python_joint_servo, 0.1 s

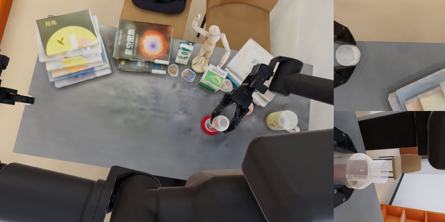R joints -59 -43 105 -84 -43 -39 77, 174 -38 120, -78 56 -26, 58 81 0, 52. L joints 62 108 12 -60 78 31 -38, 286 703 50, 6 -1 -100, -17 -99 0, 39. Camera 136 190 883, 12 -5 -99, -1 -100 5
right.servo_j([-1.026, -0.746, 1.832, -1.463, -0.754, -0.673, 1.338])
right.gripper.move(0.052)
left.servo_j([1.087, 1.877, 0.216, -1.047, 1.363, 0.541, -0.658])
left.gripper.move(0.039)

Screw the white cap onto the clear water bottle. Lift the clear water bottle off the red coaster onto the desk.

right.servo_j([-1.037, -0.757, 1.830, -1.501, -0.752, -0.638, 1.302])
right.gripper.move(0.046)
left.servo_j([0.742, 1.788, 0.073, -1.204, 1.202, 0.685, -0.654])
left.gripper.move(0.028)
